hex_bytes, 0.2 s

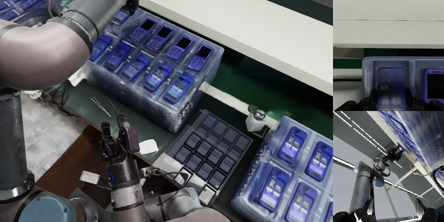R -144 533 257, -24 -26 94, -68 73 3, 77. L -162 611 780, 2 100 4, 83 0 -56, 52. Camera 834, 0 88 47, 100 0 0

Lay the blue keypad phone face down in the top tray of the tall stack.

80080080080080080020A7FC804804800800800DCA
